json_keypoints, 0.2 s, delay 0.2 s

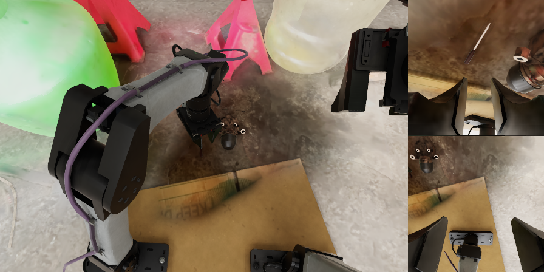R 268 -237 325, 46 2 -89, -1 -100 -3, 87. L 303 25 55, -8 4 -100, 52 -85 -7, 31. Camera 78 1 629, 38 4 -92, 5 -100 -2
{"right": {"points": [212.2, -239.7, 431.8, 268.1, -183.9, 326.8, 267.2, -290.8, 324.0]}, "left": {"points": [312.0, 21.0, 174.9, 315.9, 3.6, 53.4, 289.1, 47.3, 57.2]}}

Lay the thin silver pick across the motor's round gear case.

{"right": {"points": [212.1, -239.6, 431.9, 268.0, -183.8, 326.9, 267.1, -290.8, 324.1]}, "left": {"points": [295.5, 40.1, 179.0, 297.2, 14.5, 58.9, 291.4, 66.2, 59.0]}}
